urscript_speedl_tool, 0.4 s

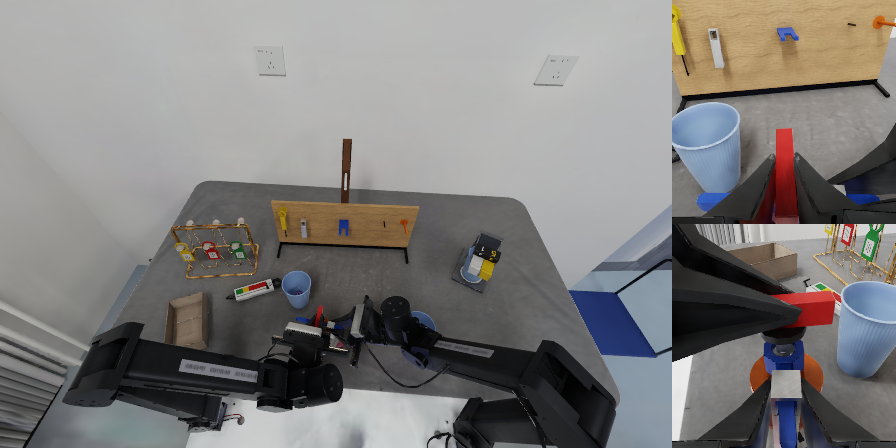R -3 716 293, -90 37 24, 26 0 97, 16. L -38 675 295, 17 29 94, 98 0 -18, 11. Camera 845, 1 75 67, 100 -1 0

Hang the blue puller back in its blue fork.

speedl(in_tool([-0.001, 0.000, 0.000, 0.00, -0.01, 0.01]), a=5) # right
rq_move(255) # right
speedl(in_tool([0.000, -0.001, 0.001, 0.00, 0.00, 0.00]), a=5) # left
rq_move(255) # left
